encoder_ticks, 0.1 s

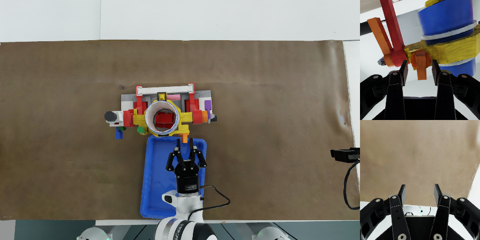R joints 0 -24 -6 -121 -2 98 -8, 429 -454 306, 0 0 -100, 9 -100 0, 54. L joints -66 9 -2 -133 109 103 52, 464 -12 195, 100 6 0, -6 96 28, 42. Camera 459 2 858, 12 0 -99, -1 -100 0
2042,1778,1985,668,2021,3161,1953,54,1299,2149,2020,539,3288,3223,2634,42

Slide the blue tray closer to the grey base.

2042,1778,1985,668,2021,3161,1953,54,1279,2129,2002,513,3259,3198,2636,42
